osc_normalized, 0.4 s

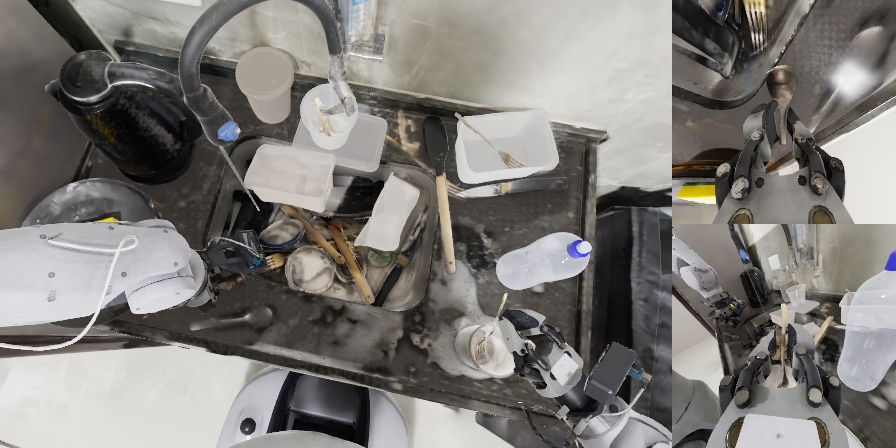R 315 -222 270, 62 78 7, 77 -59 -25, 14. L 273 258 128, -1 1 -100, -82 -57 0, 9. Camera 245 19 859, 26 5 -96, 20 -98 0

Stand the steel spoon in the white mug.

[0.000, 0.000, 0.000, 0.000, 0.000, 0.000, 0.17, 0.038, -0.284, 0.238, -0.200, -0.127, -0.091, 1.00]
